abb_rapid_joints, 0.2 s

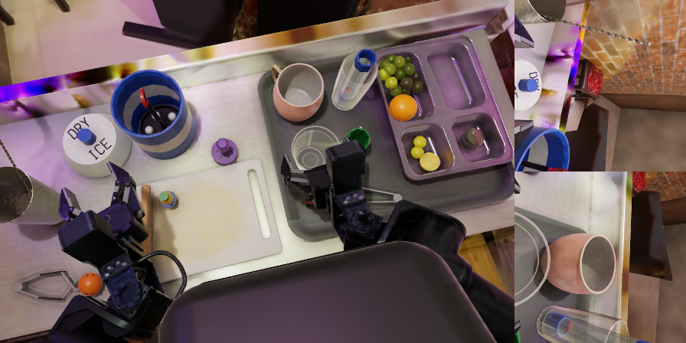R joints 25 -33 29 -135 -33 29 -44, 340 -127 88, 86 8 -51, 9 -100 0, 107. L joints 39 31 -17 -147 25 18 59, 327 239 191, 90 33 -29, 34 -94 0, 69. Camera 152 15 821, 22 -4 -98, -20 -98 0
T_ROB_R: MoveAbsJ [24.7,-33.1,29.0,-134.9,-32.8,28.8,-43.7], vmax, fine, tool0;
T_ROB_R: g_MoveTo 106.6;
T_ROB_L: MoveAbsJ [38.9,31.1,-17.4,-147.1,25.0,18.1,58.5], vmax, fine, tool0;
T_ROB_L: g_MoveTo 69.1;

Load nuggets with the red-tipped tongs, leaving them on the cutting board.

T_ROB_R: MoveAbsJ [27.0,-39.3,23.0,-145.8,-39.9,37.3,-45.5], vmax, fine, tool0;
T_ROB_R: g_MoveTo 105.5;
T_ROB_L: g_MoveTo 69.9;
